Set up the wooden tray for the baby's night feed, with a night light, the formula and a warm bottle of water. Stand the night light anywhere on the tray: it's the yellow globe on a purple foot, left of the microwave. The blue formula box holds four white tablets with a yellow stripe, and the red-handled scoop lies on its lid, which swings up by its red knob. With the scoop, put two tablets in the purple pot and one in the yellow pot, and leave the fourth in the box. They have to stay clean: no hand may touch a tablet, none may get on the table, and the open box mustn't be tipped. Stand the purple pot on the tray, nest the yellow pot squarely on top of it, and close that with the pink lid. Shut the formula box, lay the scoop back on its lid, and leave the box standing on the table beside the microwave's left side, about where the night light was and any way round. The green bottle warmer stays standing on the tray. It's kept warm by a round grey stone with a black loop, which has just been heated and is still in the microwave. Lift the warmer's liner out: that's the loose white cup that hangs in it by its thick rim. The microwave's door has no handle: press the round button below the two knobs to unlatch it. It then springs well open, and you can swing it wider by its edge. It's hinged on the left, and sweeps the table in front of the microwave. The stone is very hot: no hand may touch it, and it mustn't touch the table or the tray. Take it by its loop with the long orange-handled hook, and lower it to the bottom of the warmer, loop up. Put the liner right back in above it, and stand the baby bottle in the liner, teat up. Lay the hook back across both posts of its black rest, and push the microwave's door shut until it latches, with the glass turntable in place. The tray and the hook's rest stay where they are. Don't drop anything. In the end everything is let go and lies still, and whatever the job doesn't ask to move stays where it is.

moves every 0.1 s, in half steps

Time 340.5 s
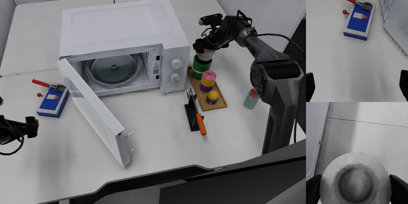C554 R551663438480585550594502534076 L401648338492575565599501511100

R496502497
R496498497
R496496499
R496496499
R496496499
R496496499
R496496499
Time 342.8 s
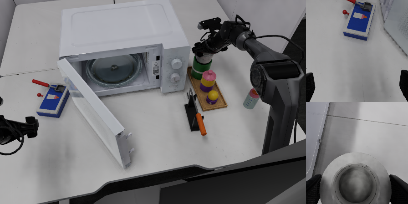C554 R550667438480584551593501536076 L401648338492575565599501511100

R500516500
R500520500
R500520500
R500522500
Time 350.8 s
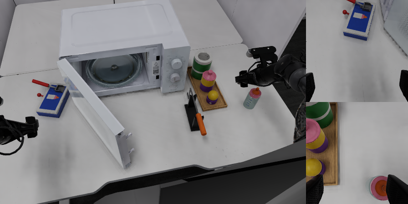C554 R585661393490582557599501517073 L401648338492575565599501511100

R555512439500510500500
R541512452500506500500
R533522463498506502500
R527530470498504502500
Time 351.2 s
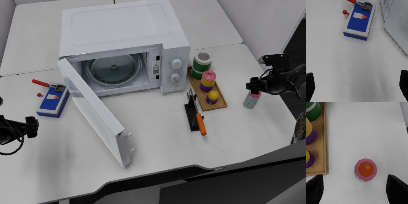C554 R593662387493581559599500513073 L401648338492575565599501511100

R527534472497506504500
R524532478
R519526483
R512526492
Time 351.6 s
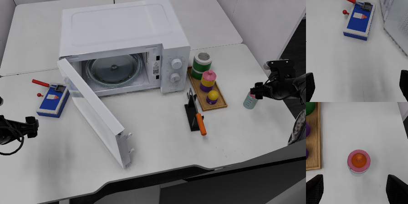C554 R596664384493580559599501511073 L401648338492575565599501511100

R506528499
R504530503
R501532504
R499534504
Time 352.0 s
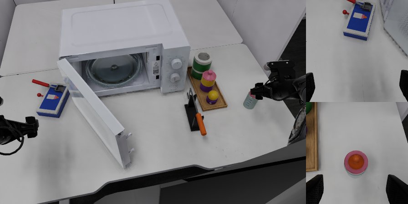C554 R597666385493580560599500510073 L401648338492575565599501511100

R500532502
R498526500
R497522495
R497520495
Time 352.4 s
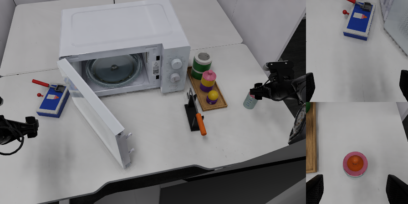C554 R598667386493580560599500510073 L401648338492575565599501511100

R497520495
R497520493
R497518493
R497518493
R497518493
R497520493
R497518493
R499516496
R498514498
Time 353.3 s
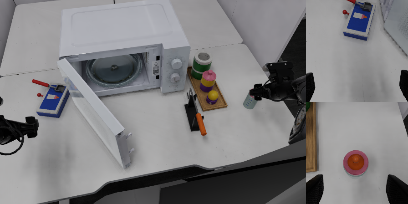C554 R597668386493580559599501510073 L401648338492575565599501511100

R499512496
R499512496
R499512496
R499512496
R499512496
R499512496
R498510498
R500506498
R500504500
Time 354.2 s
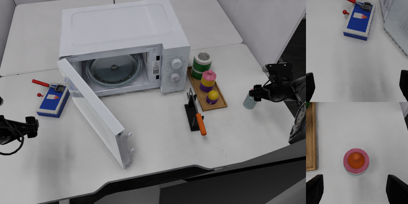C554 R597669385493581558599501510073 L401648338492575565599501511100

hold
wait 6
R499508506
R498518512
R498532522
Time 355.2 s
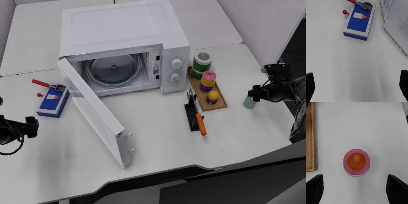C554 R597671387493581558599502510073 L401648338492575565599501511100

R499538528
R500532524
R500526522500502498500
R501522520
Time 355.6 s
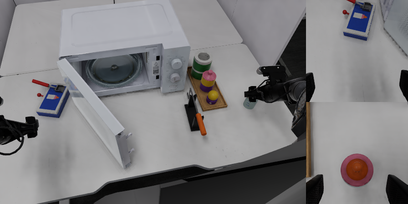C554 R597678390493581558600502509073 L401648338492575565599501511100

R501520520
R501516518
R503512517
R504504515
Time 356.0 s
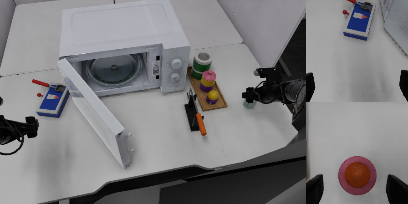C554 R597682392494582557600502509073 L401648338492575565599501511100

R504502515
R501502516
R501502518
R503500519
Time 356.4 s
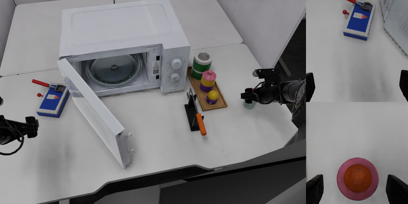C554 R596683393494582557600502509073 L401648338492575565599501511100

R504496515
R504492513
R502490511504500499494
R502490511504500499494
